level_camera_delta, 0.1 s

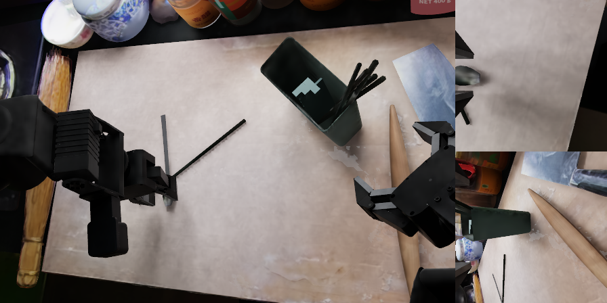R -25 561 140, -48 64 59, -77 1 -64, 81. L -396 685 146, 2 99 -11, -99 0 -14, 36. Camera 735, -36 89 27, 93 37 0

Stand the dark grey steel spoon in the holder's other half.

R500500500500500500501 L499505500500502500501
